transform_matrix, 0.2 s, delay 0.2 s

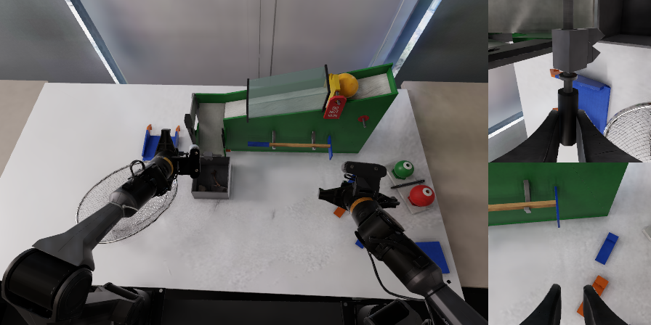R 290 -223 214, 69 -6 -72, -8 -100 1, 18. L 388 245 159, 69 8 -72, -72 2 -69, 14. Camera 3 0 875, 46 5 -89, 6 -100 -2
right matrix: 0.722 -0.079 0.687 0.290 -0.050 -0.997 -0.062 -0.223 0.690 0.010 -0.724 0.214; gripper: 0.018
left matrix: 0.040 -0.722 0.690 0.388 -0.996 0.022 0.081 0.245 -0.074 -0.691 -0.719 0.159; gripper: 0.014

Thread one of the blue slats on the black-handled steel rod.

right matrix: 0.722 -0.079 0.687 0.290 -0.050 -0.997 -0.062 -0.223 0.690 0.011 -0.724 0.214
left matrix: 0.025 -0.715 0.698 0.368 -0.964 0.168 0.206 0.254 -0.265 -0.678 -0.685 0.126; gripper: 0.000
